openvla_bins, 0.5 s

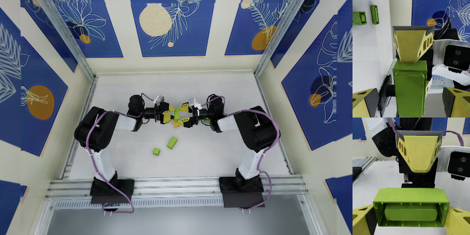R 14 -11 815, -100 4 6, 0 -83 55, 63. L -16 -19 817, 100 3 3, 4 -54 -84, 63. Camera 851, -1 -51 -86

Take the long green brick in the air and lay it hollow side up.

168 128 133 126 186 92 146 119 127 131 118 69 153 174
